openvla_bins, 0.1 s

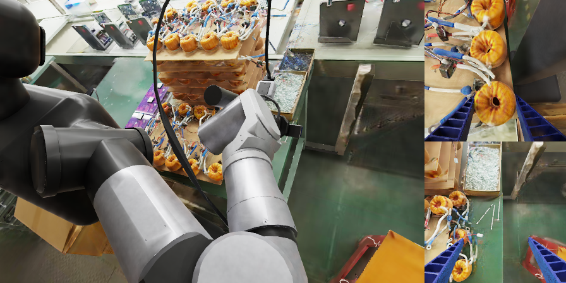R 176 -43 633, 47 -10 87, 87 17 -46, 103. L -290 54 916, 79 52 32, -41 84 -35, 61. Camera 746, -33 -49 -81

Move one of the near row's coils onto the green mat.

128 128 128 128 128 128 255 128 128 128 128 128 128 49
